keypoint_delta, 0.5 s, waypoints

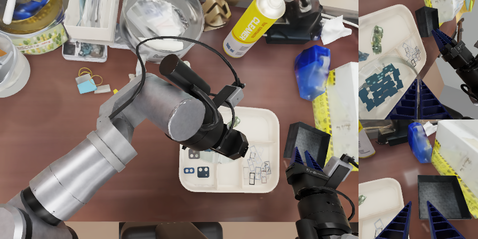R 469 638 13, 25 57 78, 95 0 -31, 30. L 258 578 13, 74 64 -20, 55 -75 -37, 6. Camera 720, 20 97 14, 98 -20 0

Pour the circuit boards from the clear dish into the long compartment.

R500500501495500500503500497 L510502506496500493503492487
